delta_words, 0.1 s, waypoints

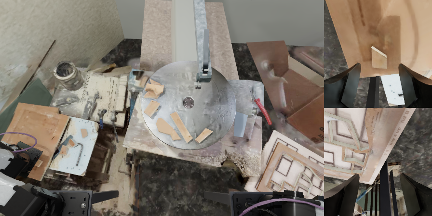R 600 989 -96, 3 100 0, -23 1 -97, 70. L -559 1019 100, -41 89 19, 43 1 90, 66. Camera 738, 0 95 32, 100 0 0

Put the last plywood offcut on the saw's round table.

R right 0 tipaway 0 open 1 L right 3 down 24 near 3 tipright 1 open 1
